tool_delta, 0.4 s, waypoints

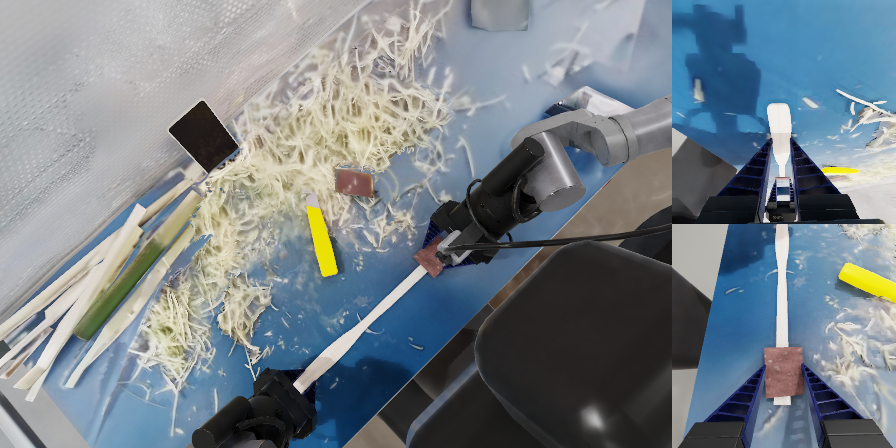R 177 964 110, -46 78 -42, -69 -1 72, 51. L -63 966 -114, 28 92 26, -69 0 73, 26. Camera 979, -1 98 17, 100 1 0

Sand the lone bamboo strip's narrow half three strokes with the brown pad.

R478501485500498501460 L500500500500500500474
